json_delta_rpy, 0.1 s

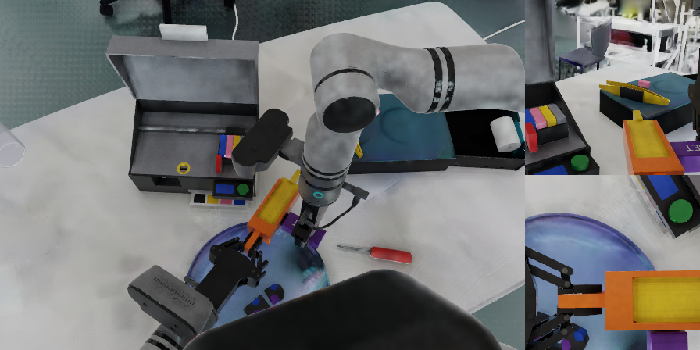R 251 -123 107, -13 5 -99, 62 -78 -12, 28. L 264 -32 106, 56 -74 -38, -78 -62 5, 10. Camera 101 10 725, 40 -14 -91, -34 -94 0

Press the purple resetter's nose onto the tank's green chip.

{"right": {"position": {"x": -3.6, "y": -3.0, "z": 0.6}, "grip": 0.23}, "left": {"position": {"x": -1.1, "y": -1.3, "z": 0.8}, "rotation": {"roll": -0.1, "pitch": 0.1, "yaw": -0.2}, "grip": 0.00}}
